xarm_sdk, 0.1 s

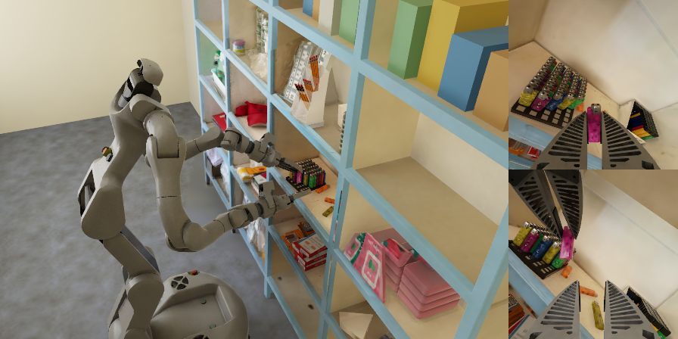R 584 -116 91, 97 23 -10, 25 -74 63, 44. L 603 -6 133, 82 -25 -52, 18 -75 64, 22. Base. Camera -183 -1477 1269, 30 77 -56, 93 -37 0
right.set_servo_cartesian([583.6, -115.9, 91.0, 99.2, -50.4, 96.5])
right.set_gripper_position(310)
left.set_servo_cartesian([603.1, -6.4, 132.8, 129.2, -34.9, 48.2])
left.set_gripper_position(155)
base.move(0.0, 0.0, 0.0)

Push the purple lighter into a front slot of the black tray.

right.set_servo_cartesian([592.9, -114.8, 90.0, 102.6, -53.1, 90.7])
right.set_gripper_position(321)
left.set_servo_cartesian([600.0, 4.2, 133.2, 129.2, -38.1, 49.0])
left.set_gripper_position(78)
base.move(-0.2, -0.1, 0.0)
